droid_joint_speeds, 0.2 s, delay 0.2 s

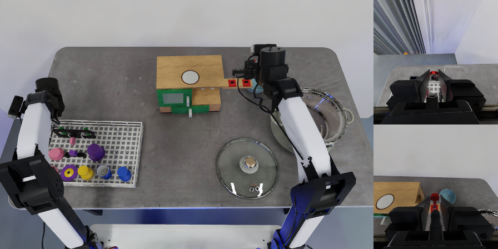R joints 12 107 108 -33 7 6, 545 -220 282, 82 3 -57, 3 -100 -1, 21. L joints 16 112 95 -53 -46 -64, 385 540 165, 1 77 -64, 100 -2 0, 21. Camera -4 8 915, 46 -1 -89, 0 -100 1

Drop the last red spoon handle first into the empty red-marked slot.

[0.01, -0.04, -0.16, 0.13, -0.03, 0.00, 1.00, 0.00, 0.00, 0.00, 0.00, 0.00, 0.00, 1.00]
